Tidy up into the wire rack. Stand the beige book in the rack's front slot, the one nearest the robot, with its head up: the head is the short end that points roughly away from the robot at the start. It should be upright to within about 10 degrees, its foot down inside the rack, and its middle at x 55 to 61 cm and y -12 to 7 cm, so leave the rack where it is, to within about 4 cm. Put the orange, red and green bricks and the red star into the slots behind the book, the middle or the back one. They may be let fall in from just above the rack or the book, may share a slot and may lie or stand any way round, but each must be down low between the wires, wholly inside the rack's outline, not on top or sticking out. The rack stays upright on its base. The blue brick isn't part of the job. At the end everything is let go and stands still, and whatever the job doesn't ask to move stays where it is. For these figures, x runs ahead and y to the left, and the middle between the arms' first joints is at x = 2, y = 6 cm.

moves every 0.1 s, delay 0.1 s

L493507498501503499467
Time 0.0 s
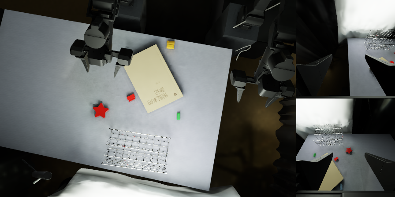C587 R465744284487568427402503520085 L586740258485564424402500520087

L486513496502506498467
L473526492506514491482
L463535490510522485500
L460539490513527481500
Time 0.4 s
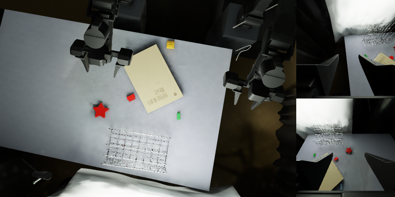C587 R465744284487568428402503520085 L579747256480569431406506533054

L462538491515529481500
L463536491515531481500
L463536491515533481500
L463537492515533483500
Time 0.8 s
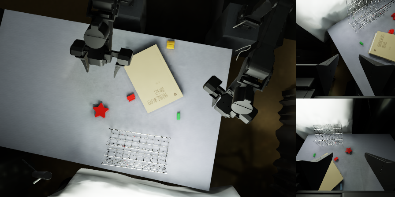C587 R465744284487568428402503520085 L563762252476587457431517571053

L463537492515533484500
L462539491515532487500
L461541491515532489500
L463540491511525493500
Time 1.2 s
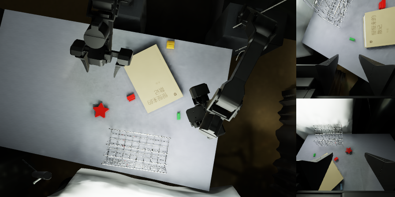C587 R465744284487568428402503520085 L548778249482597487473508596053

L467538491507518495500
L477529494503510498500
L487521497501504499500
L495510498
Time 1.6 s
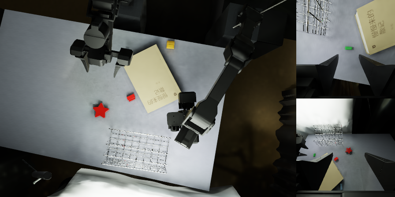C587 R465744284487568428402503520085 L537792247486599500495499600053

L499504499
hold
hold
hold
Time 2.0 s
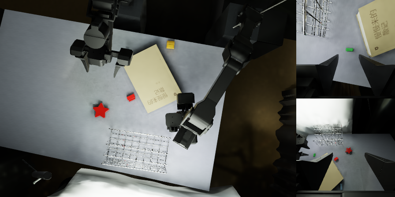C587 R465744284487568428402503520085 L536793246486599500495500600053

hold
L499506502
L499513505
L497523504
L496529503
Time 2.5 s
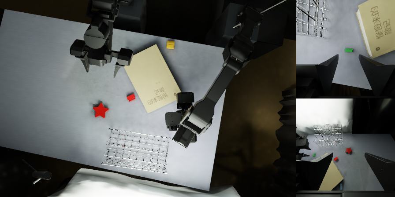C587 R465744284487568428402503520085 L536797247486599500495500600053

L497527500
L497523500
L498515499
L499509499
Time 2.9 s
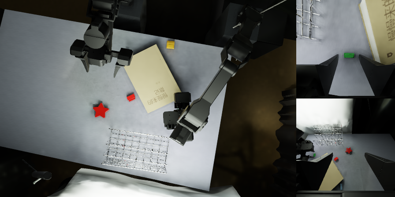C587 R465744284487568428402503520085 L535807248486599500495500600053

L500504500500501500460
L500502500500501500460
L500500500500500500461
L500501500500500500477
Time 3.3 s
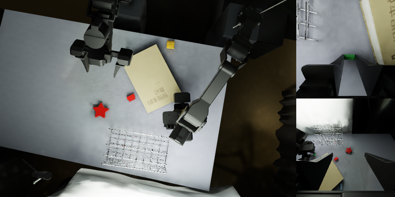C587 R465744284487568428402503520085 L534808248486599500496500600024

L500500500500500500478
L500500500500500500477
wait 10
R498508493502500500479 L500492504499499500490
R495516487503500500479 L500483508497498501490
R491533474511499500492 L490466502490489504490
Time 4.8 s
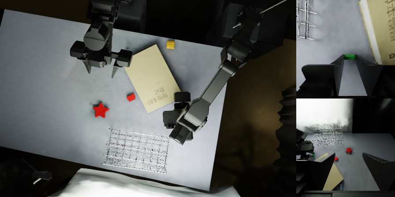C587 R464746282487569429402503520064 L535806249486599499495501600023

R488546465519498499509 L481455496483481506490
R487554461527496498500 L474456483479474511490
R487552461530496497500 L471463474479471515490
R488553462530495496500 L472471469480470519490
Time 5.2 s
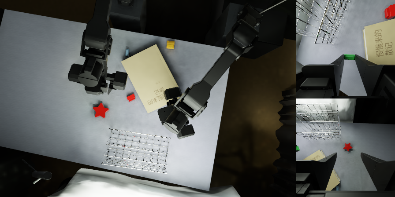C587 R460765269490587451402499517064 L526791245480594471468521592023

R487554463528495495500 L473474469481471522490
R488551466521496496500 L474477468483472525490
R489547470515497497500 L475478468484473527490
R494534480507499498500 L474479465486474529490
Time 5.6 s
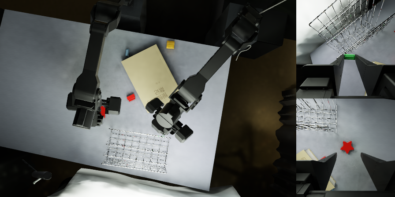C587 R455786255498599484401500511064 L515781232473574439427526564023

R497523488 L473482463487476530490
R498510495 L473486461490482524490
R500503498 L474492461493487518490
L483500472496493509490
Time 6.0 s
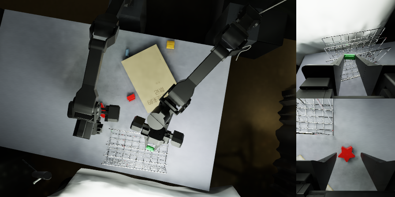C587 R453795251499599488401500511064 L504775217471552420407504536023

L492510483499497503490
L497509493
L499503498
hold
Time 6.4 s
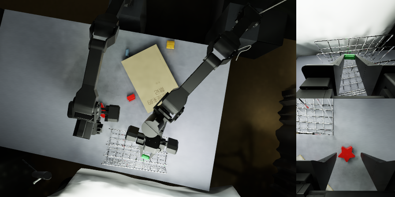C587 R453794251499599488401500511064 L501777211473550418405500531023

hold
hold
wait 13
R501506500 L500500500500500500520
R501512500 L500499499500500500520
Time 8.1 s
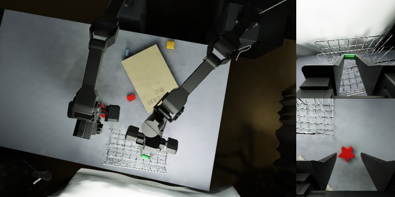C587 R454795251499599487401500511064 L501777211473550418405500531024

R502522499501500500500 L500500500500500500518
R501527497
R500526497
R500522498
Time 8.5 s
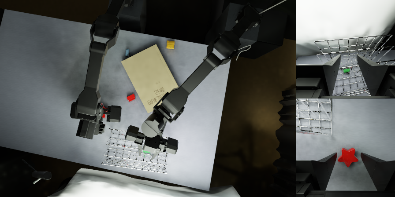C587 R454803250499599488401501510064 L501777211473550418405500531041

R499514498
R499509498
R500505500501500500460
R500502501500500501460
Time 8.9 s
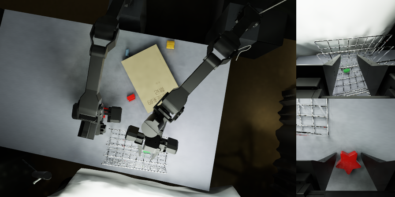C587 R454808250499599488401501510057 L501777211473550418405500531041

R500500500500500501460
R500500501500500500464
R500500500500500500465
R500500500500500500465
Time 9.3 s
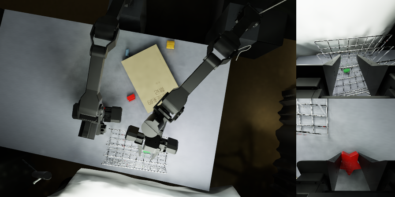C587 R454808250499599488401500510036 L501777211473550418405500531041

hold
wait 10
R501490499 L504493507500501499500
R501480499499500500490 L508484515
R504460493487500505490 L523479529502504497500
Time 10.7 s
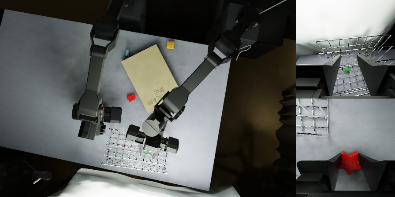C587 R454806249499599488401500510036 L502776212473550418405500532041

R508448488476499508490 L535476540505507495500
R513444480467499511490 L547478545507509493518
R514447479463499511490 L551481546507509492518
R517453478461500509490 L555485545508509492508
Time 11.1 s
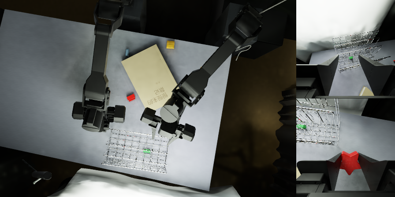C587 R458787244489589455401492510036 L517765228469557424409504541057

R518455477460500508490 L555486545509508492500
R520457475460501506490 L556486544509507493500
R521457474459501504490 L556487544509506494500
R524461472460500501490 L557488544508504496500
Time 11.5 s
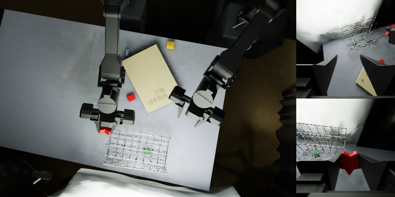C587 R465771233481550416402489516036 L539758246467568435414507551060

R526462471461499500490 L558488544508502497500
R531477465467498499490 L553490539505498498500
R536491459472497498490 L548490535503496499500
R527519469484497498490 L533494526502496499500
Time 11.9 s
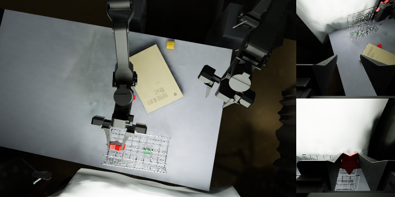C587 R477759219482503402402498518036 L561752262470575441414506551060

R515539483494498499490 L523495517501496500500
R503538494 L510499508
R501525498 L503500502
R500509499 L500502501
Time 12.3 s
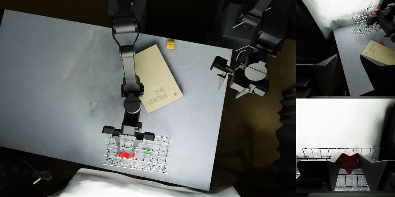C587 R482772212484495401401501516036 L570750268472575440412506548060

R500503500
hold
hold
hold
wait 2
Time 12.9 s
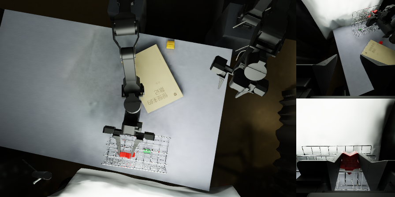C587 R482774212484494401401501516036 L570751268472575440412505548060

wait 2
R500501500501500500521
R500500500500500500521
R500500500500500500520
hold
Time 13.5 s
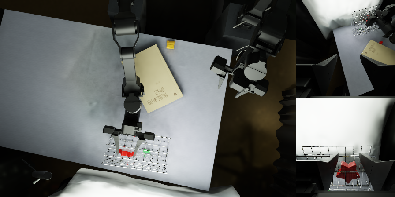C587 R482773212484494401401501516056 L570751268472575440412505548060

hold
hold
hold
hold
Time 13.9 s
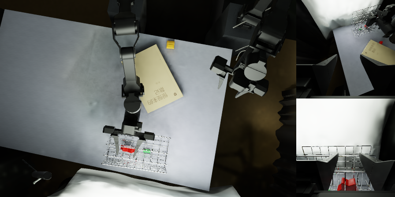C587 R482774212484495401401501516055 L570751268472575440412505548060

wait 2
R501498508502499498500
R502497516505498496500
R504500528516498488500
R504501535525497482500
R503506537531500477491
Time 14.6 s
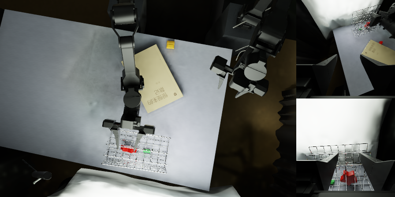C587 R483773221486511402402509515055 L570751268472575440412505548060

R502510535532502475491
R502510533533507475500
R503511531533509476500
R502513531533513478500
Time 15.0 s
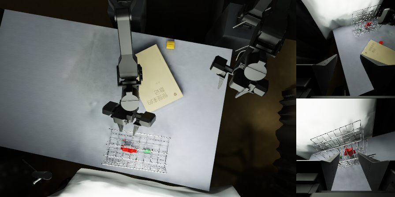C587 R484776235492557418410532531047 L570751268472575440412505548060

R502514531533516480500
R501513532533519483500
R502515533534520484500
R501516535533522486500
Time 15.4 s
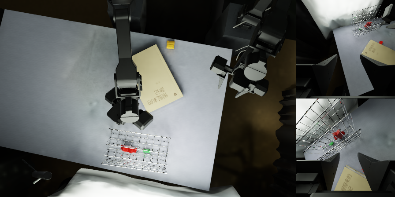C587 R485781248494589454431530566047 L569751268472575440412505548060

R501518537533523488500
R501521536527520493500
R501522534521516496500
R501521522511508498500
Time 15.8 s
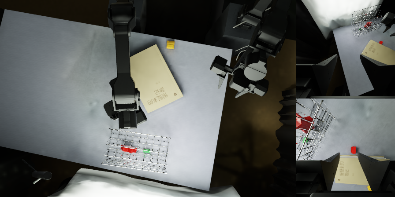C587 R485787262499600494457505590047 L569751268472575440412505548060

R501519513504502499500
R500510505
R500503501
hold
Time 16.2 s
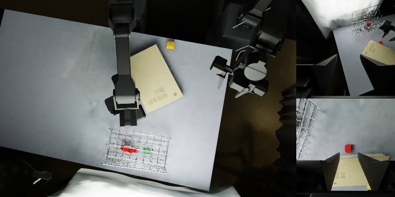C587 R486793267500600500461500592047 L569751268472575440412505548060

hold
hold
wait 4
R501506500
R501513500
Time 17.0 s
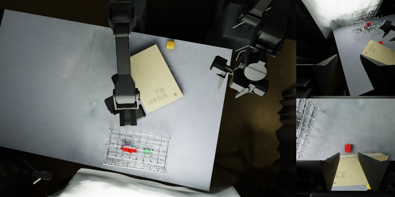C587 R486793267500600500461499592047 L569751268472575440412505548060

R500524500
R500530500
R500528500
R500523500
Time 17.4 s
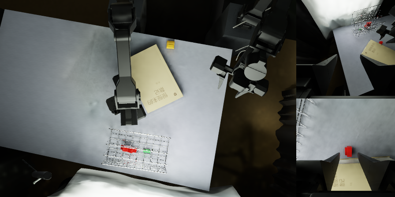C587 R486802267500600500461500592047 L569751268472575440412505548060

R500516500
R500511500
R501505501500500499460
R500502501500500499460
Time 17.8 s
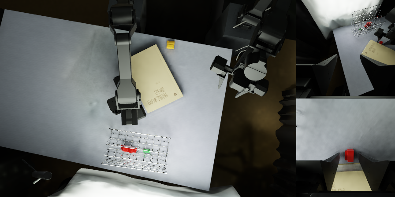C587 R486808267500600500461500592039 L569751268472575440412505548060

R500501500500500500469
R500501501501500500483
R500500500500500500484
R499500501500500500484
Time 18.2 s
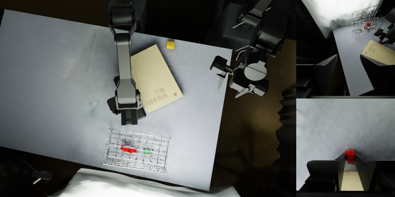C587 R486808267500600500461500592017 L569751268472575440412505548060

hold
hold
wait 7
R500491499498499501490
R501482497497497501490
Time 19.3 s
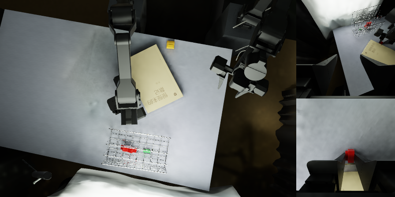C587 R486808267500600500460500592017 L569751268472575440412505548060

R503469487487488504490
R504462479479481507490
R506462472473476511490
R507466469472475513490
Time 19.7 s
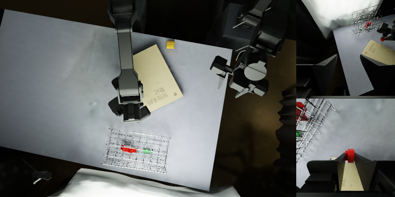C587 R487796261496598479443515581017 L569751268472575440412505548060

R507471468471476515490
R507472467470478517490
R507474466470481519490
R508475466470483521490
